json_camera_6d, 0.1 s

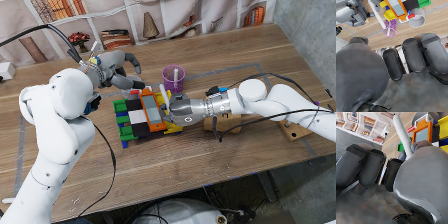R -1 -27 873, -51 -44 74, 85 -40 35, 12, tips -31 -158 224, -28 -177 225, -10 -145 131, 11 -149 125, 27 -153 115. L -74 -88 683, 53 32 78, -36 -75 55, 36, tips -30 142 236, -29 186 236, -4 146 139, 19 148 135, 33 153 123. Camera 875, 0 -55 -83
{"right": {"position": [-0.001, -0.027, 0.873], "rotation": [-0.142, -0.803, -0.579, 0.848, -0.400, 0.347], "gripper": 0.012, "thumb": [-0.031, -0.158, 0.224], "index": [-0.028, -0.177, 0.225], "middle": [-0.010, -0.145, 0.131], "ring": [0.011, -0.149, 0.125], "little": [0.027, -0.153, 0.115]}, "left": {"position": [-0.074, -0.088, 0.683], "rotation": [-0.766, 0.577, 0.283, -0.361, -0.750, 0.554], "gripper": 0.036, "thumb": [-0.030, 0.142, 0.236], "index": [-0.029, 0.186, 0.236], "middle": [-0.004, 0.146, 0.139], "ring": [0.019, 0.148, 0.135], "little": [0.033, 0.153, 0.123]}}

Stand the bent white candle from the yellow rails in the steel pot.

{"right": {"position": [-0.006, -0.023, 0.860], "rotation": [-0.138, -0.740, -0.658, 0.838, -0.442, 0.321], "gripper": 0.000, "thumb": [-0.031, -0.158, 0.224], "index": [-0.028, -0.177, 0.225], "middle": [-0.010, -0.145, 0.131], "ring": [0.011, -0.149, 0.125], "little": [0.027, -0.153, 0.115]}, "left": {"position": [-0.048, -0.108, 0.670], "rotation": [-0.723, 0.618, 0.309, -0.366, -0.722, 0.588], "gripper": 0.038, "thumb": [-0.030, 0.143, 0.236], "index": [-0.029, 0.186, 0.236], "middle": [-0.004, 0.146, 0.139], "ring": [0.019, 0.148, 0.135], "little": [0.033, 0.153, 0.123]}}
